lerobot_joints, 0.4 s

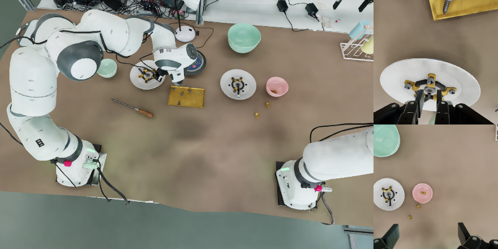R joints 5 -3 -7 -90 0 85 1, 521 -539 510, -2 0 -100, -3 -100 0, 88. L joints -44 34 -3 -107 39 115 29, 475 214 80, 20 57 -80, -97 21 -10, 22. Camera -230 -12 1044, 40 3 -92, 9 -100 1
{"right_j1.pos": 5.3, "right_j2.pos": -3.5, "right_j3.pos": -7.0, "right_j4.pos": -90.3, "right_j5.pos": 0.0, "right_j6.pos": 85.1, "right_j7.pos": 1.2, "right_grip.pos": 100, "left_j1.pos": -44.0, "left_j2.pos": 33.5, "left_j3.pos": -3.4, "left_j4.pos": -106.9, "left_j5.pos": 39.1, "left_j6.pos": 115.1, "left_j7.pos": 29.2, "left_grip.pos": 25}

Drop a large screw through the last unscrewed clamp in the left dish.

{"right_j1.pos": 5.3, "right_j2.pos": -3.5, "right_j3.pos": -7.0, "right_j4.pos": -90.3, "right_j5.pos": 0.0, "right_j6.pos": 85.1, "right_j7.pos": 1.2, "right_grip.pos": 100, "left_j1.pos": -47.6, "left_j2.pos": 32.0, "left_j3.pos": -1.4, "left_j4.pos": -106.6, "left_j5.pos": 38.2, "left_j6.pos": 113.8, "left_j7.pos": 6.1, "left_grip.pos": 25}
